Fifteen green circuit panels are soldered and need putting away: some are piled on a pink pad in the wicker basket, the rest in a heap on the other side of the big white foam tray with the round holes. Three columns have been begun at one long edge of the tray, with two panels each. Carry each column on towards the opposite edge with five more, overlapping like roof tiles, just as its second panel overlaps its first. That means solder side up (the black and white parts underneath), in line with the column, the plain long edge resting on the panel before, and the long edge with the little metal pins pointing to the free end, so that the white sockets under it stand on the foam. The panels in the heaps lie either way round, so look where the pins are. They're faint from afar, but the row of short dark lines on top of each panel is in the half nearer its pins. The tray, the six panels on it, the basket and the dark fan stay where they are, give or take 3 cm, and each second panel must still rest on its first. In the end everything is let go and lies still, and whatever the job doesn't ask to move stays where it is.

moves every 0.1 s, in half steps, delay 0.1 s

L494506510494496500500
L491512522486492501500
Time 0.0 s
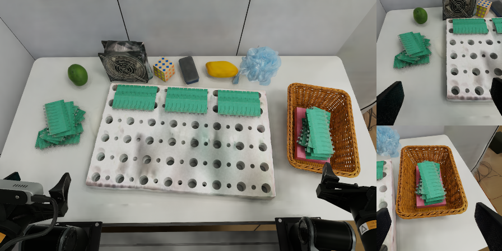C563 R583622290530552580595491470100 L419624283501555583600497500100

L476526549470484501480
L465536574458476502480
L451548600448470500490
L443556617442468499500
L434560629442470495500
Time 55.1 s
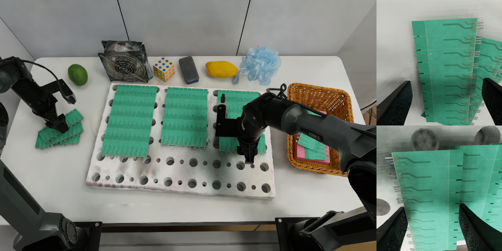C563 R533671323505599512506487599060 L388677341509598484572483433080

R501502514 L504514500
R501500512 L504510500
R500500510 L504510498
R500500508 L504510498498500500492
R502500506 L504510500498502500492
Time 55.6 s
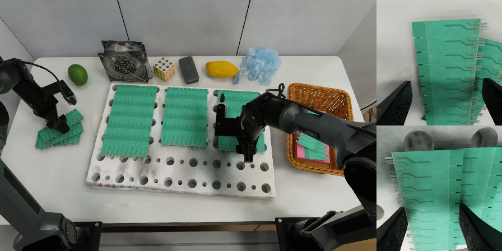C563 R533673324504599513506487599060 L388678342509598484572483433079

R502498506 L504508500498500500491
R502498506 L502506500498500500495
R502498506 L500502500500500500484
R502498506 L500500500500500500486
R502498504 L498500500500500500493
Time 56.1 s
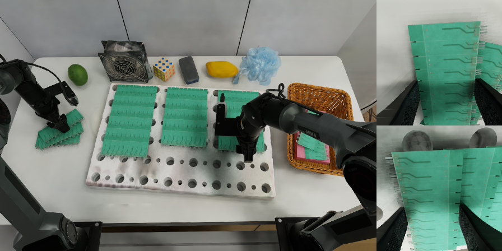C563 R533673325504599513506486599060 L388680341509598483571482432061

R500498504 L500500500
R500498504500502500521
R498500502500502500521
R500484502500504500512 L500488498500500500506
R502468500 L500478498
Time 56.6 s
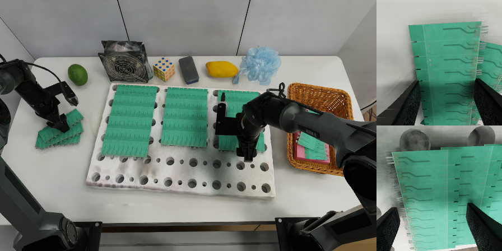C563 R533673325504599513507486599079 L388680341509598483571482432060

R526442503500526500500 L520456491500504498500
R550422502500546502500 L537434484502508496500
R580422506500574502500 L577418474504516494500
R599430509500592504500 L612418465506522492500
R609446511500604506500 L642438461506528492500
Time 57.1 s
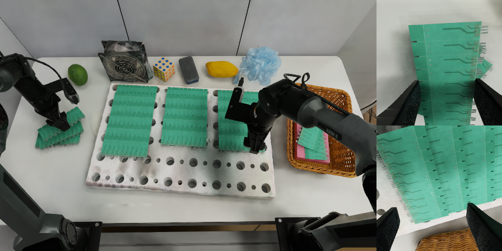C563 R544660329507599513540485590079 L397669338509598484566482427060

R611456511500606506500 L656456461506532496500
R611462511500608508500 L660474460506534498500
R611464509502608510500 L658484462508534502500
R611470509504606510500 L656486463512532501500
R609476511504606510500 L656484461514532499500
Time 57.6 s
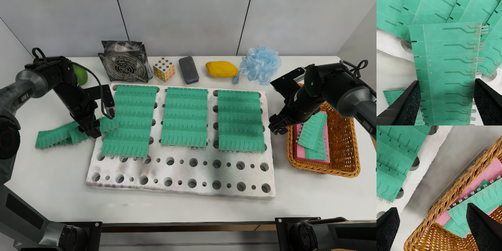C563 R567654333510599508589487543079 L426664330505599484546483413060

R605498513502606510500 L654480459516532499500
R601518515501606512500 L652476459516532497500
R585542512498594510500 L654478461518532495500
R571550513498580508500 L652482463520532495500
R545544514500554504500 L650496465522532497500
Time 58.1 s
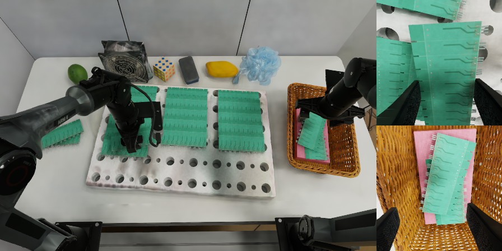C563 R591657335507600501595494468079 L462662320501600492519492402060

R527536511502534502500 L651504471524530497500
R512520507502516500500 L631516478522526497500
R506510502502506500500 L609522483520522497500
R502506498 L576518490514514497500
R500506494 L554512495510510498500
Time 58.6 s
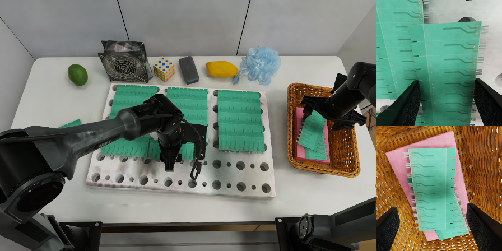C563 R594661337507600502589495455079 L485665314501600503500503400060

R498506494 L532504500508504496500
R498506494 L518498505506502496500
R498504494 L510496508
R500502496 L506496506
L506496506
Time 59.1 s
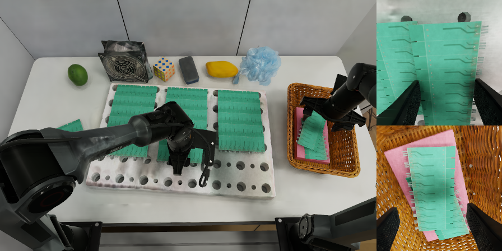C563 R594662336507600501589495455079 L490667313502600507497507400060

L506496504
L504496504
L504496504
L504498502
L502498502
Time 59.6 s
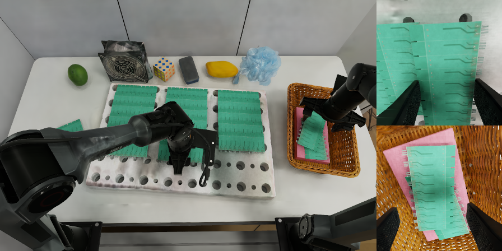C563 R594662336507600501589495455079 L490667314503600507497507400060

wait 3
R502522502496500502500 L500502508
R502546502492500504500 L499506516
R502554502492500504500 L499514522
R502552502 L497520524
R500536502 L495520518
R500524502 L495518512
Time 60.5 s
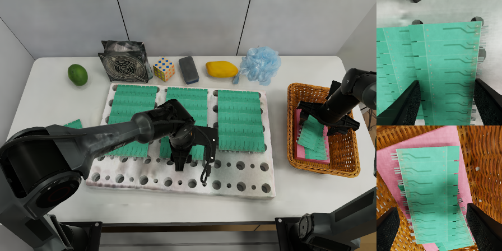C563 R595670336505600498588495454079 L491668317503600508497508400060

R500512502 L494514508
R500506502 L496512504
L494510502
R500504500 L494510500500500500500
R500502500498498500493 L494508500
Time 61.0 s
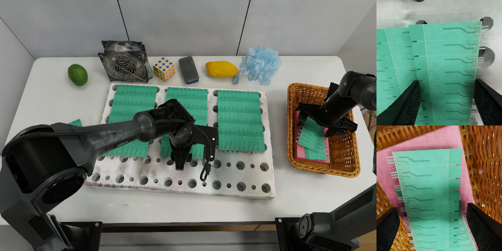C563 R595672337505600498588495454079 L492670318504600509497509400060

R500502500498498500493 L492510500
R500502500500498500492 L490508498
R498500500500498500495 L490510496
R500500500500500500484 L490510496
R500500502500500500486 L490508496
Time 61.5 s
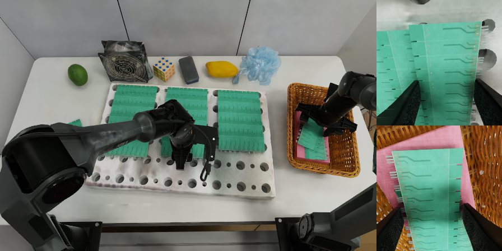C563 R595672337505600497589495454063 L492670318505599509497509400060

R500500502500500500493 L492506498
L494504500
L496504500500500502521
L498502498500500502521
R498488500500498500506 L498488498500498500513
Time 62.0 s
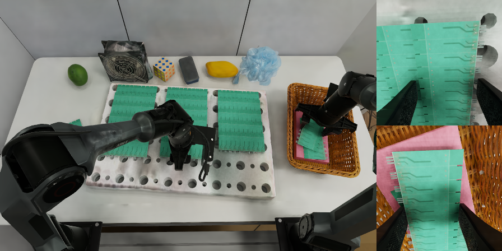C563 R595672337505600497589495454060 L491671318503600509497509400079

R498478498 L494472496
R490452496502486498500 L460454500494492500500
R482426493504476498500 L430434503492488502500
R461406486506452496500 L387440513488480503500
R441398479506434494500 L361456519486476501500
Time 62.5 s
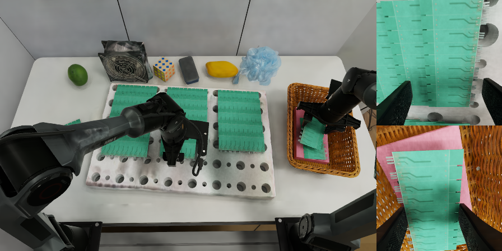C563 R593666336505600499592495461060 L483665320502600507501507400080

R414418468502416492500 L343478521484474501500
R398440463497406488500 L341490522484474501500
R392470455491400486500 L343500517486474499500
R389490447487400485500 L344504513486474497500
R391502443487400483500 L344508513488474497500
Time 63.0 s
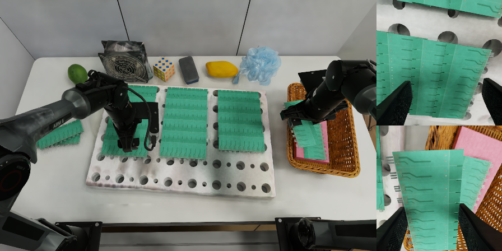C563 R573653332509599504597490520060 L450663326500600498521498402080

R393506443489400482500 L344510513488474497500
R395512443493400484500 L347512515488474497500
R395516445495400486500 L347518517488476497500
R399532447498402494500 L349522521490476494500
R406548450500404500500 L349522523490478494500
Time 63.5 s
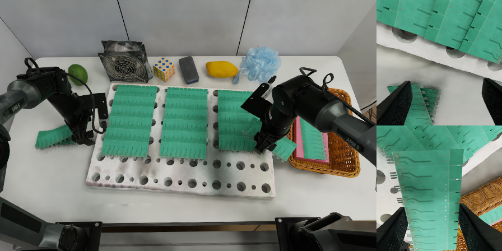C563 R545657319515599506553486584060 L413667330503599490541489409080

R424556460504418508500 L369520520492482494500
R440556465504432510500 L391518515494484494500
R461546474502452510500 L426512510496490496500
R473534479502466508500 L450506506496494496500
R485520487500482504500 L478500503
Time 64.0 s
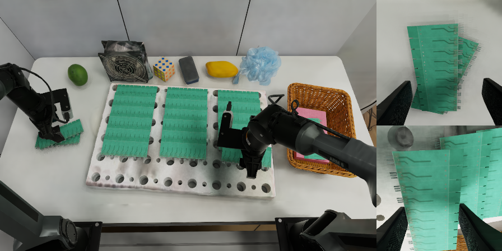C563 R533666311506599513512486598060 L390671333506599487551485415080

R494510492500492502500 L492498500
R498504494
R500504494 L502496500
R500504494 L504496500
R500504494 L504496500
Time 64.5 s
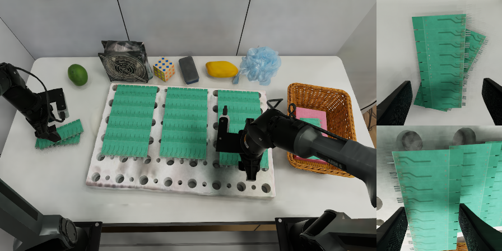C563 R533667311504599514509486599060 L389672333507599486551485415080

R500502496 L504496500
hold
hold
hold
hold
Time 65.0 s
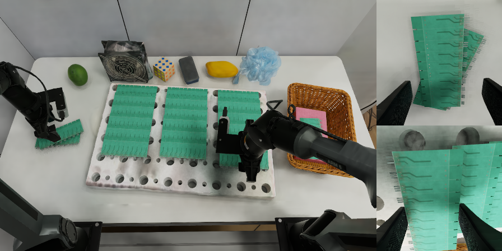C563 R533668310504599513508486599060 L389671333507599485551484416080

R500502510 L502520504
R501506518 L504540510496500502500
R501512526 L504548510
R502516532502500502500 L502546508
R499514530 L498532506
R497512526 L498524500
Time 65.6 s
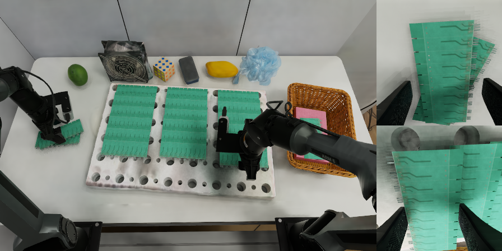C563 R533670312504599513507487599060 L390678334508598483551482416080

R499508518 L500516498
R499504514 L500510498
R499502512 L500506498
R500502510 L498504498
R500502508 L500504498498500502492
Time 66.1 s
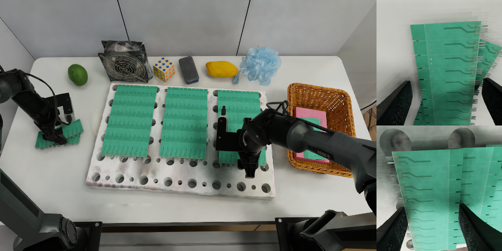C563 R533672314504599513507486599060 L390680334508598484551482416080

R502502508 L500504498498500502492
R502502508 L500502498500500500491
R502502506 L498502500500500500495
R502500506 L500500500500502500484
R502500506 L500500500500500500486
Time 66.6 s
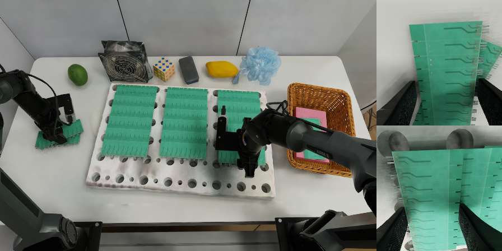C563 R533672314503599514507486599060 L390680334507598483551482416066

R502500504 L500500500500500500493
hold
R500500504500500500521
R498500504500500500521
R500486502500500500513 L500490500500500500506
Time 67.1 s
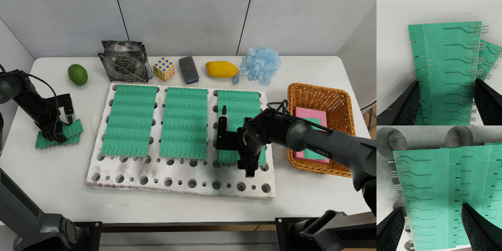C563 R533673315504599513507487599079 L390680334507598483551482416060

R502472502 L502478500
R522450503500514498500 L518454491500502496500
R540432504498528498500 L531430484502506494500
R572424509496556498500 L571416477504510492500
R597426513496576498500 L607414467504514490500
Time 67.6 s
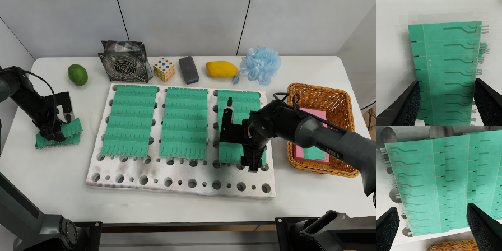C563 R536665317505599514516486598080 L392674332507598483550482415060

R613440515494590498500 L638434461504518494500
R619452516494594498500 L652452459504520496500
R621462516494596500500 L656472457504520500500
R621468514494596502500 L654484457506520502500
R619476514494598504500 L654488457510520504500
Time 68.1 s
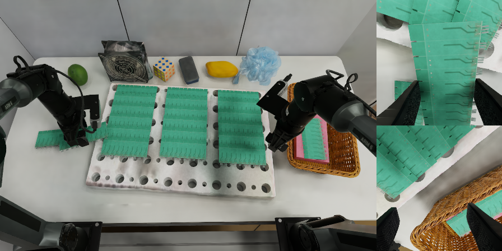C563 R564654324512599505575488565080 L423664323505598483533482407060

R617486514494598504500 L654488455514520501500
R609510515492594504500 L652484455516520499500
R601530517490592504500 L650480455518520497500
R577546514490576504500 L652482457518518495500
R559552511492560504500 L654484457518518495500
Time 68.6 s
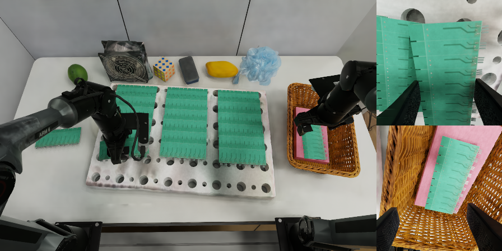C563 R588657328509599492599491506080 L455663313501600491515491402060

R532544506494538502500 L650494459520518495500
R518536509498522500500 L650502465524520495500
R506520506500512500500 L629512472522518497500
R504508504 L609518477518514497500
L577514486514508495500
